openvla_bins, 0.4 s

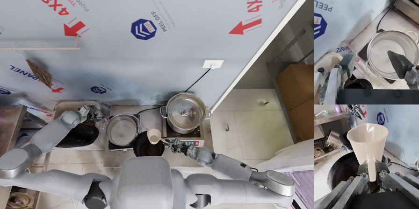R 38 245 1140, -82 -21 54, 45 -81 38, 15. L -401 68 1245, 33 -7 94, 71 68 -20, 62. Camera 1594, 2 -42 -91

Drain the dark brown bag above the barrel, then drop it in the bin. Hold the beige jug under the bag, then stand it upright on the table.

206 150 120 127 136 144 0 214 125 125 125 139 138 192
